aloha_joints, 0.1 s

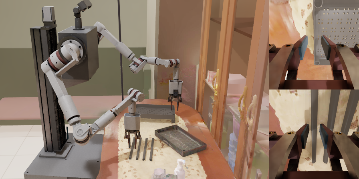R joints 128 -58 -122 -105 50 116 -50, 353 -317 20, 0 1 -100, 100 -1 0, 25. L joints -139 -97 146 -64 -37 99 36, 593 90 81, 0 -1 -100, -100 1 0, 32. Camera 510 -1778 889, -9 93 -34, 100 10 0
[-2.426, -1.698, 2.553, -1.122, -0.638, 1.724, 0.626, 0.41, 2.229, -1.010, -2.137, -1.827, 0.874, 2.028, -0.870, 0.32]

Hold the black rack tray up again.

[-2.408, -1.697, 2.561, -1.095, -0.627, 1.695, 0.636, 0.42, 2.229, -1.010, -2.137, -1.827, 0.874, 2.028, -0.870, 0.33]
